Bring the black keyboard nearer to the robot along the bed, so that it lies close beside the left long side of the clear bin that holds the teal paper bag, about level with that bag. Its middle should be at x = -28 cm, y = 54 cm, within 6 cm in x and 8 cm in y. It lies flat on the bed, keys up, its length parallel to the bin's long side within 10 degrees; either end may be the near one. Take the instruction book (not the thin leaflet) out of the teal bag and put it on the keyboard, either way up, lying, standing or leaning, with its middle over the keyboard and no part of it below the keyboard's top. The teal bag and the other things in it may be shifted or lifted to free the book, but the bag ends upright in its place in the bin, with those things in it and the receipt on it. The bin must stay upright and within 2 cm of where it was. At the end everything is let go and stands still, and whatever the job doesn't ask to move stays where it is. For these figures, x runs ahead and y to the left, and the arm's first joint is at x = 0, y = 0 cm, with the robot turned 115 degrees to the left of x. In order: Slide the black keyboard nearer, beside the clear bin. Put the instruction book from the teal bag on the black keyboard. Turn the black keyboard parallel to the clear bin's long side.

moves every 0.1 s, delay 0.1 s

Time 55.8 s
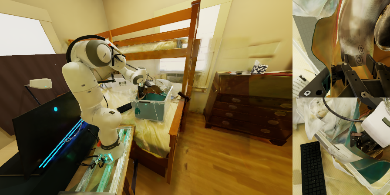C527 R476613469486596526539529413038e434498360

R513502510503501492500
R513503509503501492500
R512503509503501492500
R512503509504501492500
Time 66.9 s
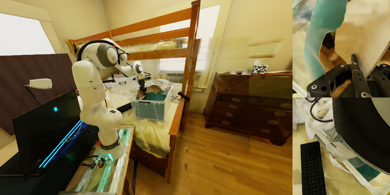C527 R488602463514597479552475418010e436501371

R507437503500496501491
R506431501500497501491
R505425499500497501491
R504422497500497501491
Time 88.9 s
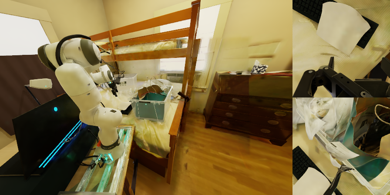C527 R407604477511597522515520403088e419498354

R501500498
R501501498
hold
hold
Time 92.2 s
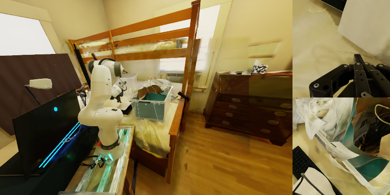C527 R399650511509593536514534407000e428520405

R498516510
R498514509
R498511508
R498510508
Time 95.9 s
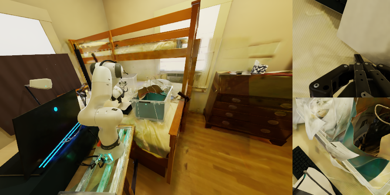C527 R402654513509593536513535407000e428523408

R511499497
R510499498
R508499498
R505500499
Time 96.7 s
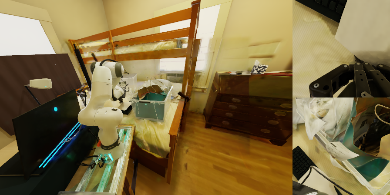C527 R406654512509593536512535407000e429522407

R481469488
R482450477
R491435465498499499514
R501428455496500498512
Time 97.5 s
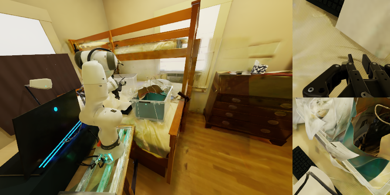C527 R401625498508594533513532406028e427505383

R518440437490499497540
R516439438491499497540
R509456455494498498536
R503474471496498499526
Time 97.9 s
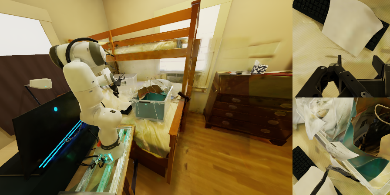C527 R408608482512596525514523404066e421498361

R497491485497498501517
R493500493497498502507
R491502498497498503500
R491501500497498503500
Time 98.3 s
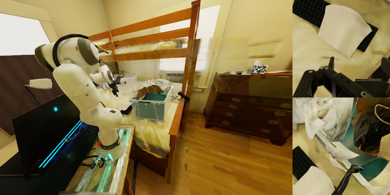C527 R410604476514596524515522404088e418498352

R492500501498499502500
R493499502
R495498503
R497498504
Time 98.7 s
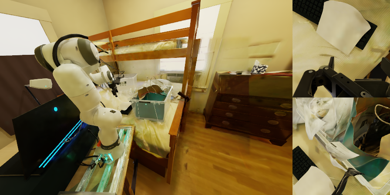C527 R408604475512597523515521403088e418498352

R500499504
R501500503
R501501502
hold
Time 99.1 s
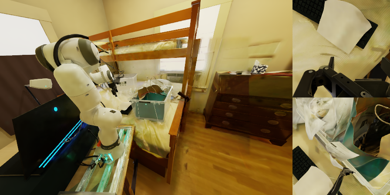C527 R407604476511597522515520403088e418498353

hold
hold
hold
hold
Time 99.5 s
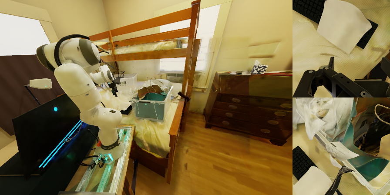C527 R407604476511597522515520403088e418498353

hold
hold
hold
hold
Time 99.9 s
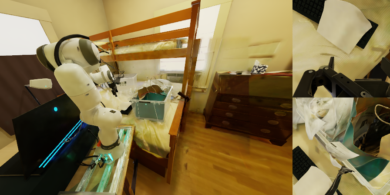C527 R407604476511597522515520403088e418498353

hold
hold
hold
hold
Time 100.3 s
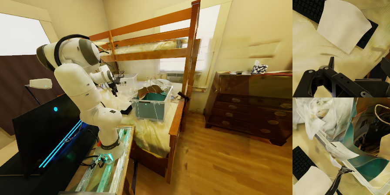C527 R407604476511597522515520403088e418498353

hold
hold
hold
hold
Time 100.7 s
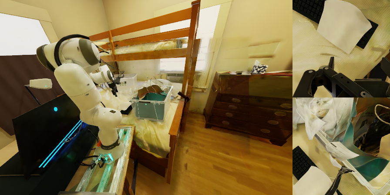C527 R407604476511597522515520403088e418498353

done
